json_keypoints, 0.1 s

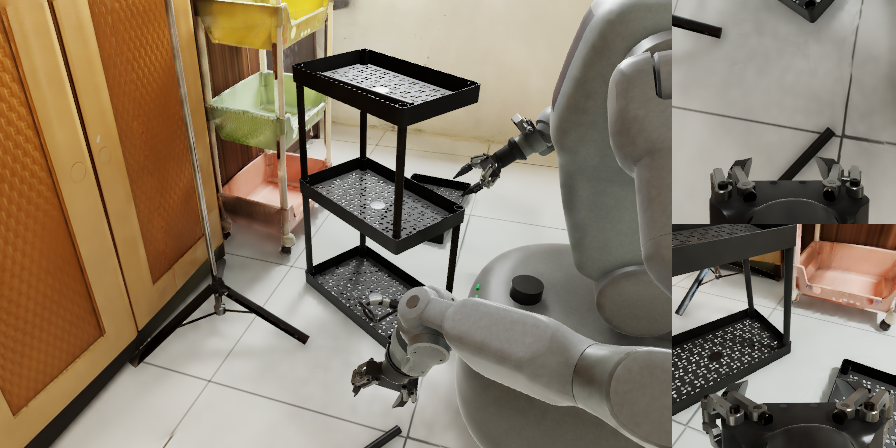R 305 -459 230, 75 30 -59, 38 -92 2, 97. L 331 256 147, 34 -20 -92, -93 -21 -29, 72. Camera 147 913 952, 30 -79 -53, -94 -34 -2
{"right": {"points": [215.3, -495.3, 300.3, 282.9, -405.5, 228.4, 327.7, -513.1, 230.7]}, "left": {"points": [290.4, 280.3, 257.6, 287.8, 246.6, 133.6, 373.5, 266.1, 160.6]}}

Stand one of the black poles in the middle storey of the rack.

{"left": {"points": [301.4, 280.8, 248.5, 292.9, 260.4, 122.9, 375.9, 265.7, 146.1]}}
